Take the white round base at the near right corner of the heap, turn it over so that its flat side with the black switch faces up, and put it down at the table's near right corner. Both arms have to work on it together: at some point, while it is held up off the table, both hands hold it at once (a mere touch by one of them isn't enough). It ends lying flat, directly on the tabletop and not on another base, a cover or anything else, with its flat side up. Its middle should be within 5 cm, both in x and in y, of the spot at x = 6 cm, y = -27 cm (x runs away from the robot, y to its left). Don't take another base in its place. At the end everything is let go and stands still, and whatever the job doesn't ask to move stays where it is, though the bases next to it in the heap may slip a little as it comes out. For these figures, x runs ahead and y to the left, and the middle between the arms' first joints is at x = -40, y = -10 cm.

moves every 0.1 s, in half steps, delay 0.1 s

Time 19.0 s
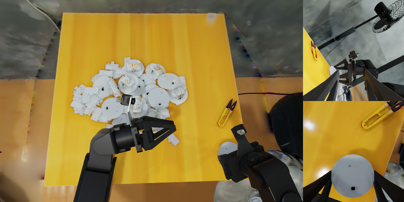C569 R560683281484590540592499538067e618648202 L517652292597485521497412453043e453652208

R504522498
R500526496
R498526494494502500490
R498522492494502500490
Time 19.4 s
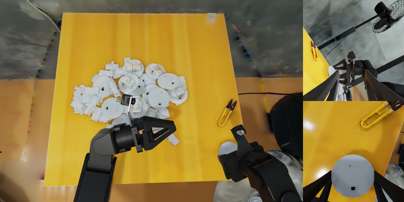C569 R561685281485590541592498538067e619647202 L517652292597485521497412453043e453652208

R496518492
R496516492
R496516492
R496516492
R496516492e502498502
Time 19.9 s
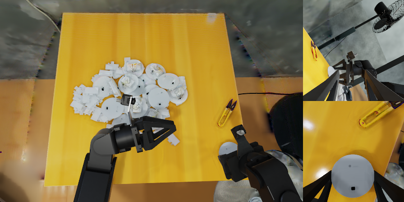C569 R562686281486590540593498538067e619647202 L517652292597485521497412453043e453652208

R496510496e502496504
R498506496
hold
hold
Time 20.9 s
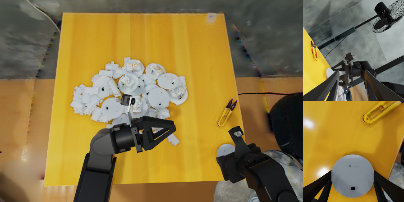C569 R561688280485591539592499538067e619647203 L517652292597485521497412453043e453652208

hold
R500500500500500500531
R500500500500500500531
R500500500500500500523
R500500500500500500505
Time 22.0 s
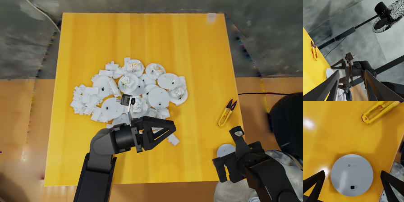C569 R562687280486591538593499537096e620647203 L517652292597485521497412453043e453652208

R499438486514498507500
R501424476518498509500
R503422470518498509500
R501456472512498507500e527490481
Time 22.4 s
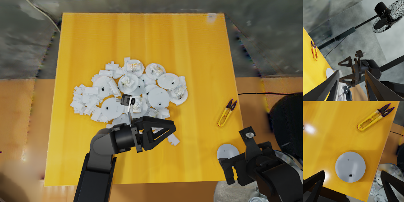C569 R563676278483587546593498537096e624645201 L517652292597485521497412453043e453652208

R497482486506498504500e514494493
R495500488
R490500492
R490500492
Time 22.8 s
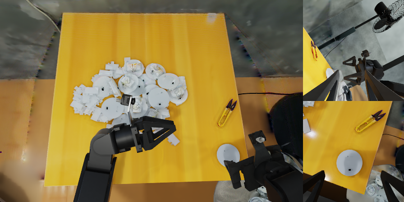C569 R564671277482585549593499537096e627643199 L517652292597485521497412453043e453652208

R488500491
R490500492
R494502494
R496504496
R498504496
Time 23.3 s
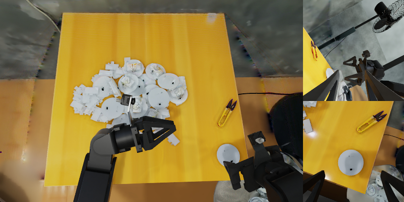C569 R564671277481585549593499537096e627643199 L517652292597485521497412453043e453652208

R498502496
hold
hold
hold
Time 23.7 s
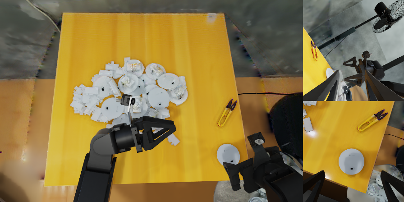C569 R563671276481585549593499538096e627644198 L517652292597485521497412453043e453652208

hold
hold
hold
hold
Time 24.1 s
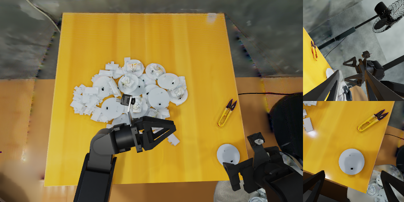C569 R563671276481585549593499538096e627644198 L517652292597485521497412453043e453652208

hold
hold
hold
hold
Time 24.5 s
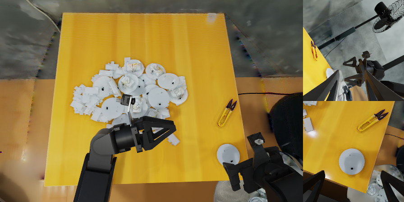C569 R563671276481585549593499538096e627644198 L517652292597485521497412453043e453652208

hold
hold
hold
hold
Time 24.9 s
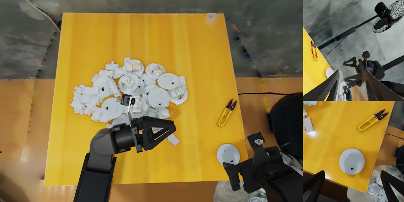C569 R563671276481585549593499538096e627644198 L517652292597485521497412453043e453652208

done
